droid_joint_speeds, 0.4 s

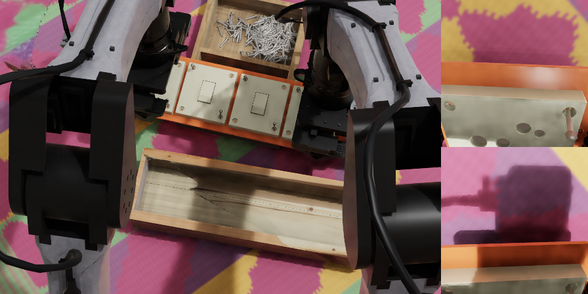R joints 4 115 82 -62 -1 106, 347 -122 31, -10 1 -100, -97 22 9, 93. L joints -8 126 100 -69 0 -85, 400 94 39, -8 1 -100, 97 -23 -8, 93. Camera -6 0 922, 34 1 -94, 0 -100 -1

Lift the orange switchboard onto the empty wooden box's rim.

[0.00, 0.00, 0.01, -0.01, -0.01, 0.00, 0.00, 0.00, -0.01, -0.01, 0.01, 0.00, 0.00, 0.00]
